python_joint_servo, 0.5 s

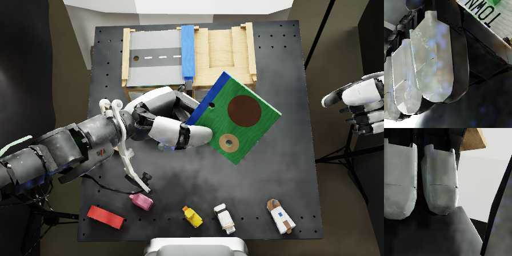R joints -32 -55 102 82 -70 -33, 410 -218 208, 22 89 41, -25 -35 90, 33, tips 39 102 68, 41 43 74, 22 74 4, 36 74 -10, 49 73 -28. L joints 28 -54 53 26 -4 -57, 370 -11 184, -18 -95 25, 69 -30 -66, 6, tips 25 -86 80, 24 -52 81, 23 -73 23, 39 -70 12, 57 -68 2. Camera 129 -10 839, 35 4 -94, 0 -100 -5
right.servo_j([-0.562, -0.968, 1.784, 1.433, -1.228, -0.585])
right.gripper.move(0.033)
right.move_thumb(0.039, 0.102, 0.068)
right.move_index(0.041, 0.043, 0.074)
right.move_middle(0.022, 0.074, 0.004)
right.move_ring(0.036, 0.074, -0.010)
right.move_little(0.049, 0.073, -0.028)
left.servo_j([0.484, -0.947, 0.930, 0.456, -0.076, -0.994])
left.gripper.move(0.006)
left.move_thumb(0.025, -0.086, 0.080)
left.move_index(0.024, -0.052, 0.081)
left.move_middle(0.023, -0.073, 0.023)
left.move_ring(0.039, -0.070, 0.012)
left.move_little(0.057, -0.068, 0.002)

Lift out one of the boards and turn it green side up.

right.servo_j([-0.561, -0.968, 1.783, 1.433, -1.227, -0.584])
right.gripper.move(0.040)
right.move_thumb(0.039, 0.101, 0.068)
left.servo_j([0.353, -0.909, 0.637, 0.490, 0.606, -1.646])
left.gripper.move(0.000)
left.move_thumb(0.025, -0.087, 0.080)
